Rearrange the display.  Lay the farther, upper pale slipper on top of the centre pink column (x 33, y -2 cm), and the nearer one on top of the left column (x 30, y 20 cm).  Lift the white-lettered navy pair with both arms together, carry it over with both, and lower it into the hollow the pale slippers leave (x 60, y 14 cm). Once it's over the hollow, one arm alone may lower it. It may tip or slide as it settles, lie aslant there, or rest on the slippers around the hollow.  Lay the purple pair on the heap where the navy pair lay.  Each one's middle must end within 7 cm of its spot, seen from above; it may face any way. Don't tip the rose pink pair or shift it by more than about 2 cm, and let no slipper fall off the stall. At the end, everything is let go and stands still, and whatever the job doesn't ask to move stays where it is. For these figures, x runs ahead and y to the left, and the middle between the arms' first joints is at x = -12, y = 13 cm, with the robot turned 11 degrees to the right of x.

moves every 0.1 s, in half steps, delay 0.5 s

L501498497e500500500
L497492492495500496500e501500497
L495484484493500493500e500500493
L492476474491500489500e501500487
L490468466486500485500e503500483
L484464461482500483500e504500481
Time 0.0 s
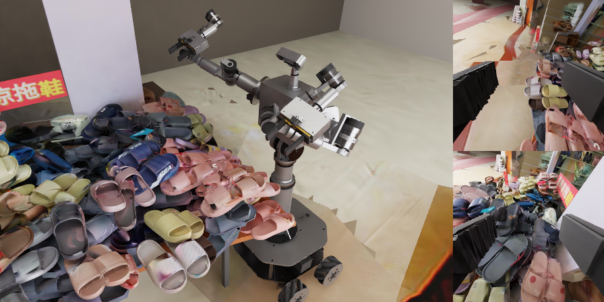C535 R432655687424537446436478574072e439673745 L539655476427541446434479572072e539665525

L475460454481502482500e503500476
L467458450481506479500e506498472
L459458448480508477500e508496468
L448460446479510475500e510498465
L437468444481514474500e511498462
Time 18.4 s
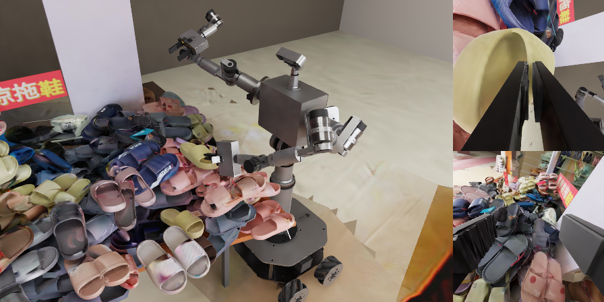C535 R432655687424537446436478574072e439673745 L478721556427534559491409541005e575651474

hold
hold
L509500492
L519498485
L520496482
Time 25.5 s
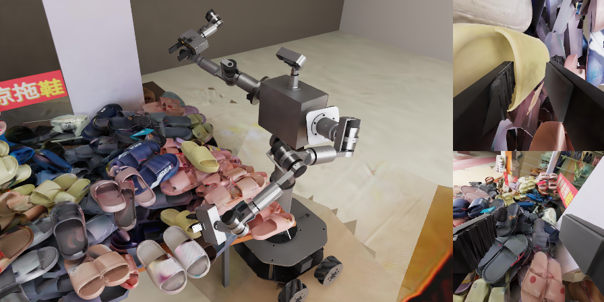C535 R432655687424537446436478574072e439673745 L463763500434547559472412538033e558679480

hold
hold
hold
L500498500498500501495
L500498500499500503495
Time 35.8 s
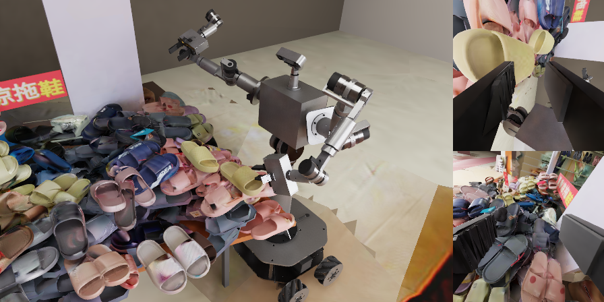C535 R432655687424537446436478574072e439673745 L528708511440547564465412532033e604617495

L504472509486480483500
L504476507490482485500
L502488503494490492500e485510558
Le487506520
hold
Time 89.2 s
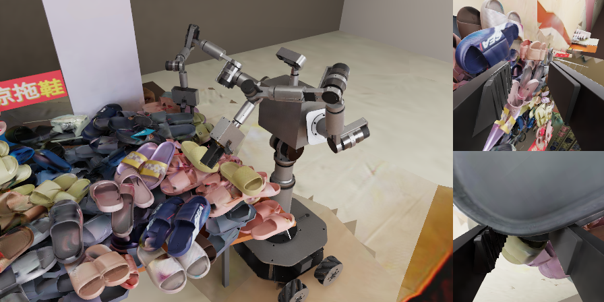C535 R444743684503600507405500532048e446658748 L481691498441565453462426444040e584619499

R501504494
R501504494500502500500
R501504494e501484494
R499502496498504501500e502484496
R498500494
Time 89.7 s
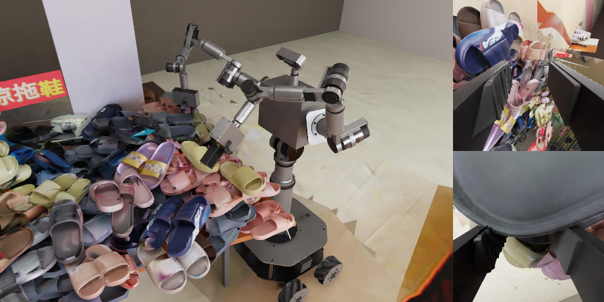C535 R445745683503600508406500534048e446656746 L481691498441565453462426444040e584619499

R498500494
R499502496500502500500
R499504496
R499502496500504500500
R501502494
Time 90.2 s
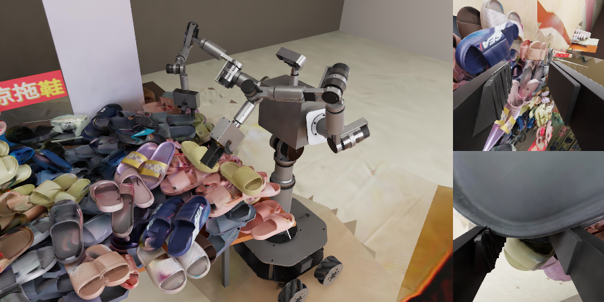C535 R446746682503600508407500536048e446654745 L481691498441565453462426444040e584619499

R501504494
R499502496
hold
hold
hold
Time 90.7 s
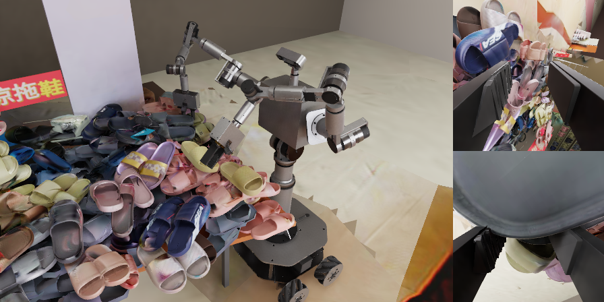C535 R446746681503600508407500538048e445653744 L481691498441565453462426444040e584619499

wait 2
R494502494
R489502491
R489502491
R487502492
R491500494
hold
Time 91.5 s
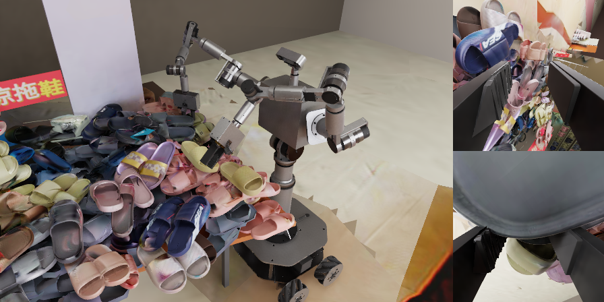C535 R446747680503600508408500538048e445652742 L481691498441565453462426444040e584619499

R501496504
R505492511
R507474510
R507458510
R505432504
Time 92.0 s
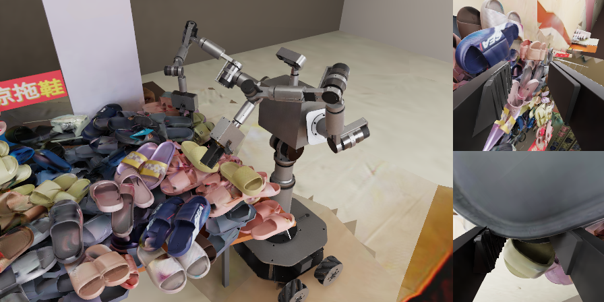C535 R444747679503600508407500538048e444651741 L481691498441565453462426444040e584619499

R506414501
R507404496
R507398496
R504402495
R502408496
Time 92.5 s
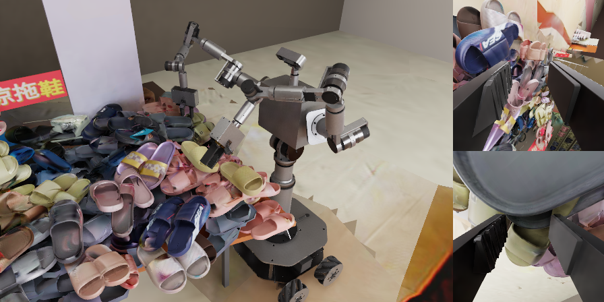C535 R445737682503600508408499538048e446654745 L481691498441565453462426444040e584619499

R501450497
R501488497
hold
hold
R500502500e501502502
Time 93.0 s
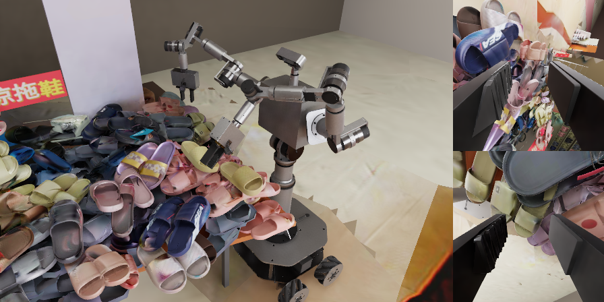C535 R446714682503600508408499538048e446654745 L481691498441565453462426444040e584619499

R500504507499496498500e501506504
R502506513501490497500e500514512
R502510518499484496500e499518513
R501514523498478494500e502526518
R503518527498474494500e502530521
R506522532500472493500e503536522
R506524534499468491500e504540524
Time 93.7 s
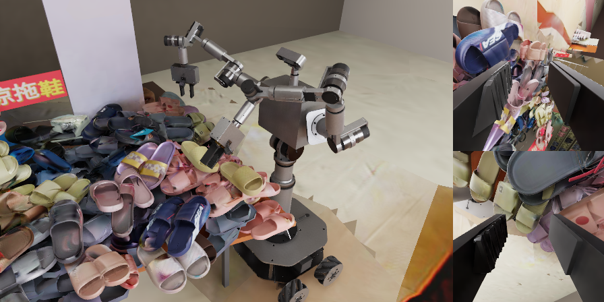C535 R446710682503600507407500536048e446653745 L481691498441565453462426444040e584619499

R509526535498464489500e506544527
R513528537497462488500e508548526
R515530538494458487500e509556528
R516534535494456487500e509558525
R519536533493456486500e512558521
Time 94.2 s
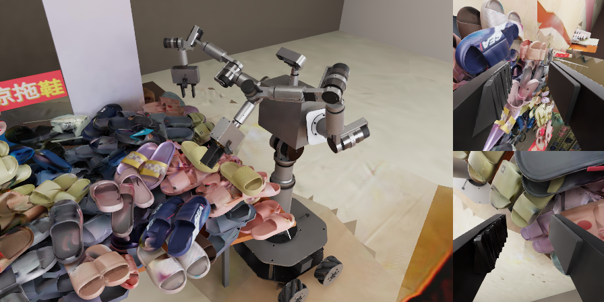C535 R447715691508599508401507509048e447663751 L481691498441565453462426444040e584619499

R522534533491456487500e514560522
R525536531491456487500e515560519
R525536527490454485500e514558515
R525534524490456485500e515558512
R529532522488458486500e518558510
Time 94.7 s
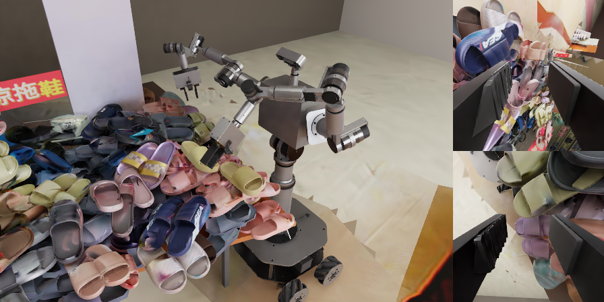C535 R451723700516598509406517471048e449675757 L481691498441565453462426444040e584619499

R528532520487458487500e520556508
R525530517487460487500e519552507
R525528512488464486500e517548503
R524524511490468488500e516544502
R523522509489472491500e517538501
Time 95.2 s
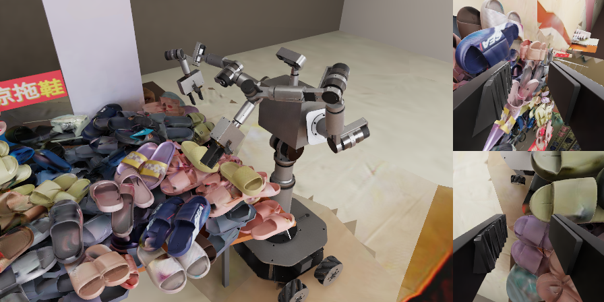C535 R459733709526596509434525429048e454692761 L481691498441565453462426444040e584619499

R519518507490476492500e514532500
R515514505491482494500e511526498
R511510502495486496500e509518499
R506506501498492497500e502508499
Re503504501
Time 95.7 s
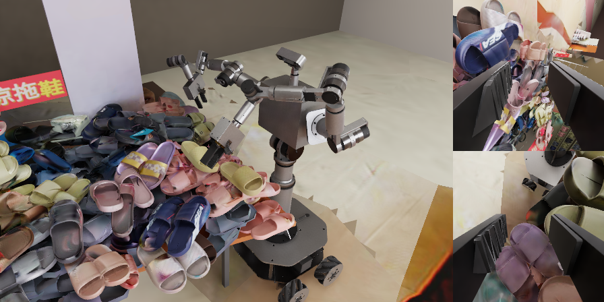C535 R465739713533594509462522410048e458704762 L481691498441565453462426444040e584619499

hold
hold
hold
hold
R503508501498500501493
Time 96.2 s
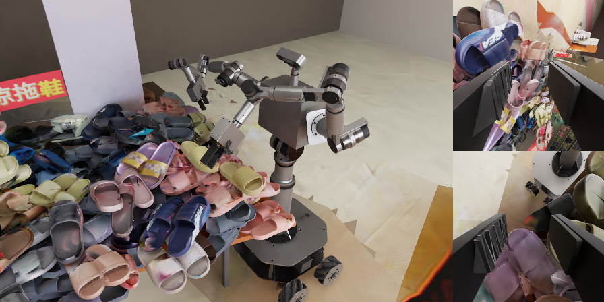C535 R468742714536593509476519405048e460709762 L481691498441565453462426444040e584619499

R504516499498500501493
R504518499500500500485
R503510501500500500485
R503510501500500500485e508494509
R503516501500500500485e511496509
R505518504502500499487
R504512502500500500489
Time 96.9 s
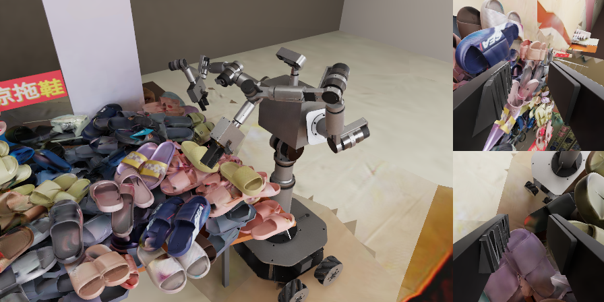C535 R468744714536593508476518405038e462711763 L481691498441565453462426444040e584619499

R503510501
R503516501
R504518502
R503512501
R503512501
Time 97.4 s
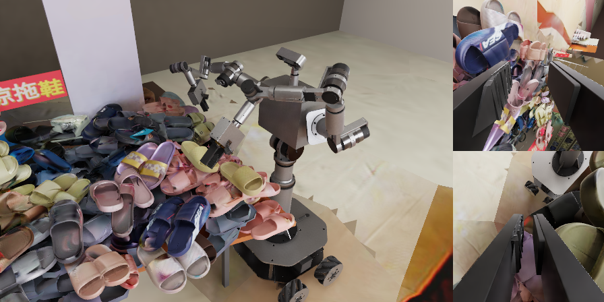C535 R469748714536593509476518405008e464712764 L481691498441565453462426444040e584619499

R503516501
R506516501
R504510499
R501512497
R498514494
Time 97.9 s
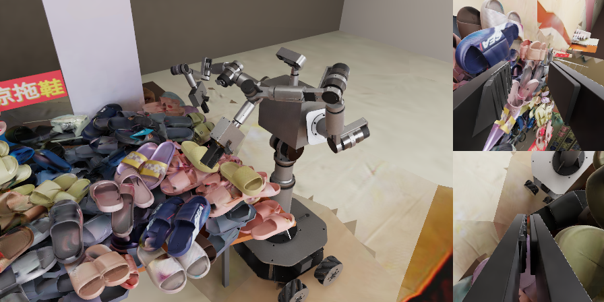C535 R470752714535593508476518405003e466715764 L481691498441565453462426444040e584619499

R500514493
R499512496
R496506493
R493500490
R493500490
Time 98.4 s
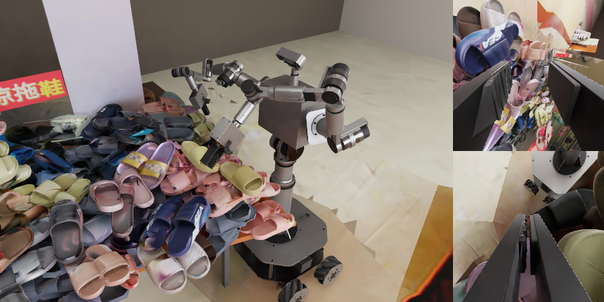C535 R470756714535593509476518405003e468717764 L481691498441565453462426444040e584619499

R494500492
R497500492
R497500492
R497500495
R497500495
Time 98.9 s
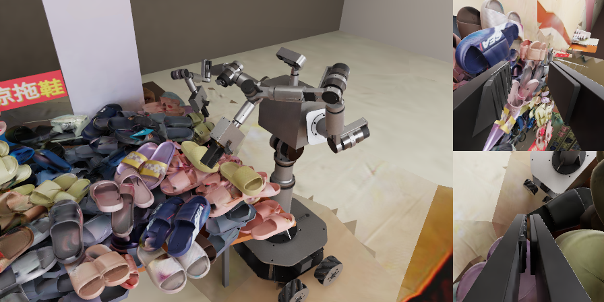C535 R469758712535593509476518405003e467717763 L481691498441565453462426444040e584619499

R497500495
R497500495
R497500495
R497500495e494490502
R497500495e494490502
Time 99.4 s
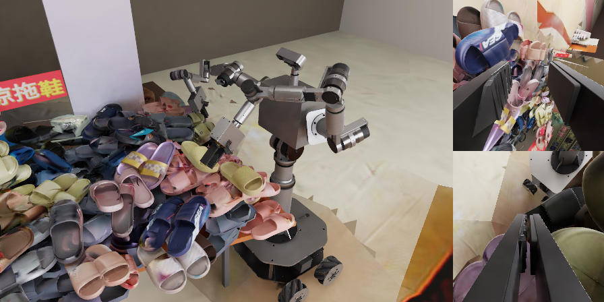C535 R468758710535593509476518405003e465717762 L481691498441565453462426444040e584619499

R498500497
R498500497
R497500495
R497500495
R497500495
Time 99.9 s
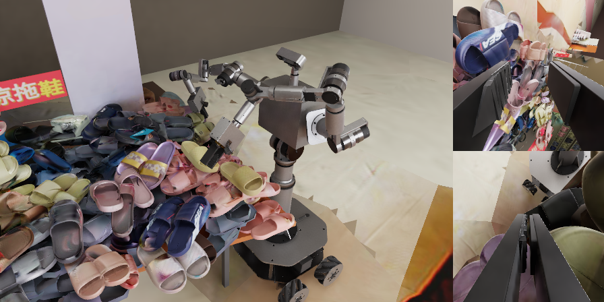C535 R468758709536593509477518405003e463716762 L481691498441565453462426444040e584619499

R497500495
R497500495
hold
hold
hold
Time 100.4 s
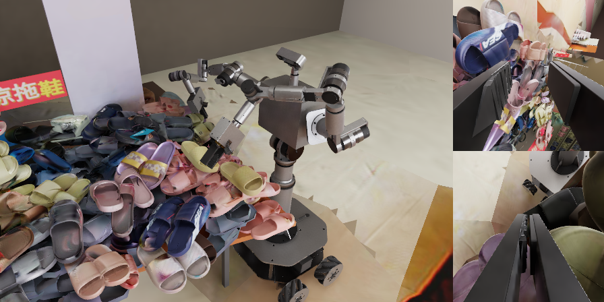C535 R468758708536593509477519405003e462716761 L481691498441565453462426444040e584619499

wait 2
R504492507
R509484513
R504452514
R499424510
R489410498
R482400490
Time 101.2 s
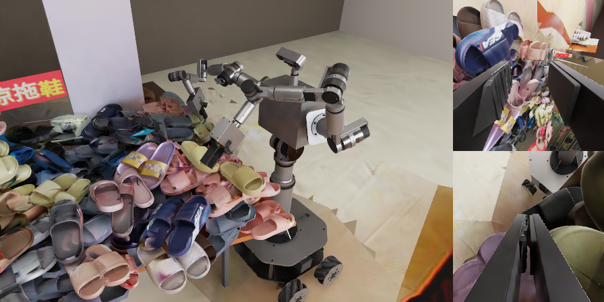C535 R467757707536593508476518405003e460714761 L481691498441565453462426444040e584619499

R474396486
R471398481
R483444489
R494488499
hold
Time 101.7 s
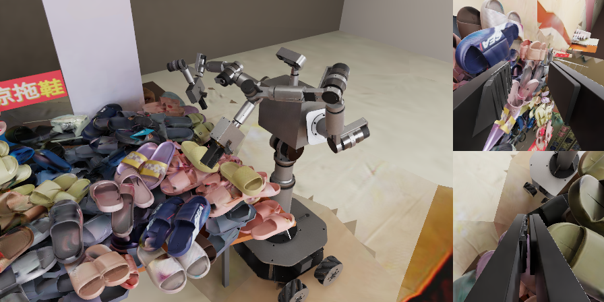C535 R467740709536593508476518405003e456705760 L481691498441565453462426444040e584619499

hold
hold
R501500502500500500540
R500500500500500500540
R500500500500500500518
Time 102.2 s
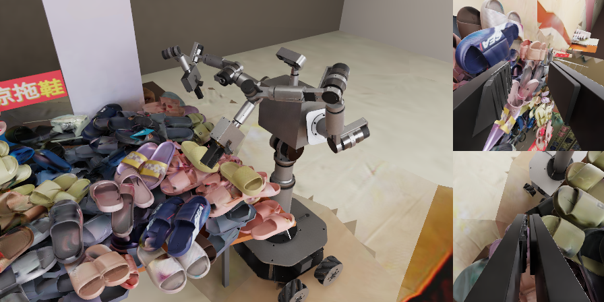C535 R462724706536593508476518405003e449689758 L481691498441565453462426444040e584619499

hold
hold
hold
hold
hold
hold
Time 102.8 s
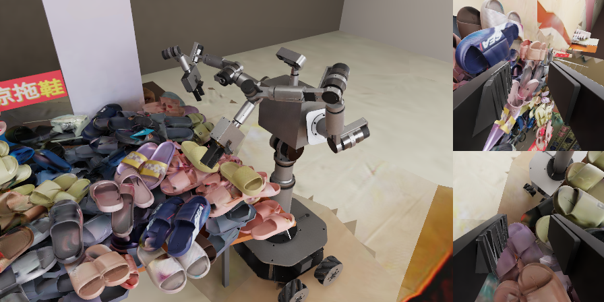C535 R462724706536593508476518405046e449689758 L481691498441565453462426444040e584619499

hold
hold
hold
hold
hold
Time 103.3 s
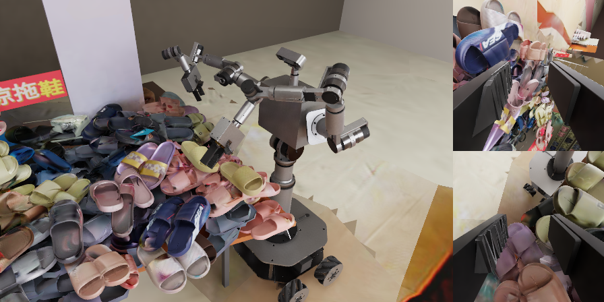C535 R462724706536593508476518405046e449689758 L481691498441565453462426444040e584619499

hold
hold
hold
hold
hold
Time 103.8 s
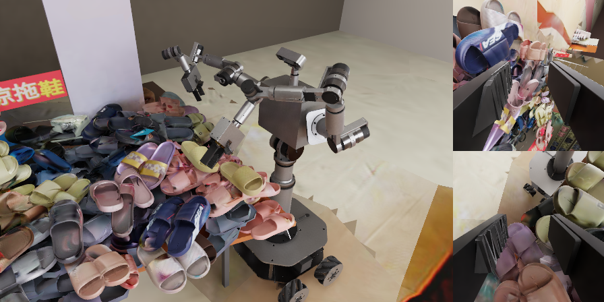C535 R462724706536593508476518405046e449689758 L481691498441565453462426444040e584619499

hold
hold
hold
hold
hold
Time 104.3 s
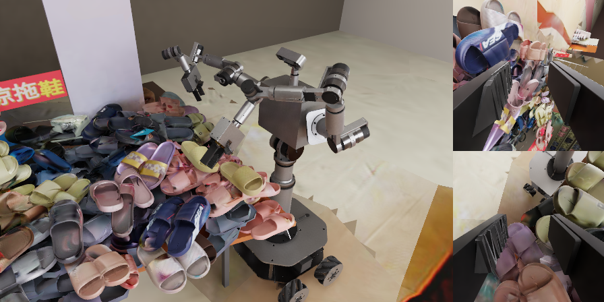C535 R462724706536593508476518405046e449689758 L481691498441565453462426444040e584619499

done
